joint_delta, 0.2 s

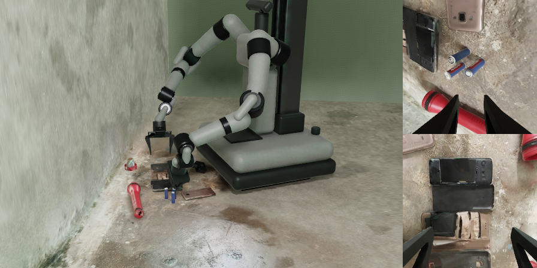R joints -44 35 -70 -92 19 40 -31, 424 -50 140, 7 34 -94, 98 -20 0, 81. L joints -25 32 -28 -66 -117 -68 12, 428 202 103, 2 -50 -87, -1 87 -50, 26. Camera 839 1715 882, -30 -89 -34, -95 32 0

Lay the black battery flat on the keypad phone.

R500500500500500500500501 L500500500500500500500501
